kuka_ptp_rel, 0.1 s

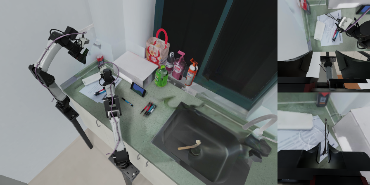R joints 54 152 128 -2 -3 -20, 418 260 261, 49 76 -43, 87 -40 30, 22. L joints 11 85 111 -87 4 10, 275 357 507, 50 2 -87, 0 -100 -3, 87. Camera -149 -566 1312, 46 40 -79, 65 -76 0

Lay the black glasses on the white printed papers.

R: PTP_REL {A1 -0.07, A2 0.44, A3 -0.17, A4 -0.09, A5 0.04, A6 -0.04}
R: GRIP(0.0)
L: GRIP(87.0)
